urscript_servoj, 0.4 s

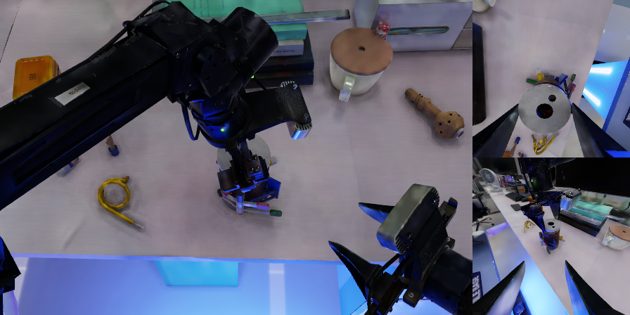R joints 31 26 19 -12 -19 -8, 192 -132 160, 62 71 -34, 76 -65 1, 60. L joints -39 118 107 -66 6 35, 316 -2 120, 6 -25 -97, -98 -22 0, 74. Camera 6 3 682, 48 1 -88, 0 -100 -1
servoj([0.5433, 0.4524, 0.3280, -0.2080, -0.3316, -0.1313]) # right
rq_move(80) # right
servoj([-0.6835, 2.0508, 1.8675, -1.1491, 0.0978, 0.6130]) # left
rq_move(40) # left

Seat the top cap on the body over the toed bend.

rq_move(79) # right
servoj([-0.6841, 2.0512, 1.8528, -1.1354, 0.0996, 0.6108]) # left
rq_move(59) # left
